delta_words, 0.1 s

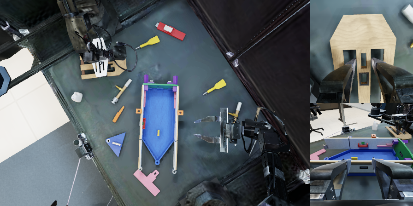R 152 707 -25, -95 31 4, 4 0 100, 39. L -204 821 249, 17 98 4, 11 2 -99, 24. Camera 863, 0 100 9, 100 0 0

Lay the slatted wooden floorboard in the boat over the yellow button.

R right 0 tipaway 0 open 1 L right 22 up 45 near 32 tipnear 1 cw 9 close 24
